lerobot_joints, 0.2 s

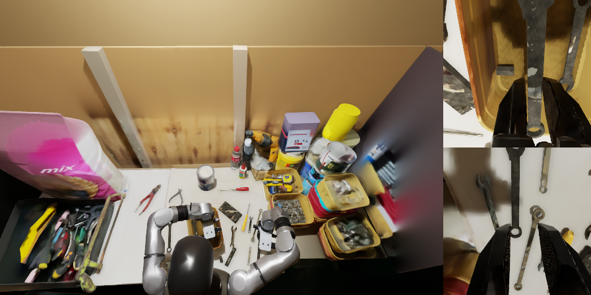R joints -106 -80 119 19 -20 -74 37, 204 -263 119, -18 2 -98, 17 99 -1, 22. L joints -109 31 -103 7 -12 -6 -67, 260 -1 109, 0 -1 -100, -27 96 -1, 13. Camera -50 -61 1051, 66 0 -75, 3 -100 2
{"right_j1.pos": -106.2, "right_j2.pos": -80.3, "right_j3.pos": 119.2, "right_j4.pos": 18.9, "right_j5.pos": -20.5, "right_j6.pos": -74.1, "right_j7.pos": 37.5, "right_grip.pos": 26, "left_j1.pos": -109.0, "left_j2.pos": 30.5, "left_j3.pos": -103.2, "left_j4.pos": 7.1, "left_j5.pos": -12.1, "left_j6.pos": -6.2, "left_j7.pos": -66.6, "left_grip.pos": 16}

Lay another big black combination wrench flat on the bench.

{"right_j1.pos": -106.2, "right_j2.pos": -80.3, "right_j3.pos": 119.2, "right_j4.pos": 18.9, "right_j5.pos": -20.5, "right_j6.pos": -74.1, "right_j7.pos": 37.5, "right_grip.pos": 26, "left_j1.pos": -109.2, "left_j2.pos": 31.7, "left_j3.pos": -103.2, "left_j4.pos": 6.9, "left_j5.pos": -12.2, "left_j6.pos": -7.1, "left_j7.pos": -67.0, "left_grip.pos": 1}
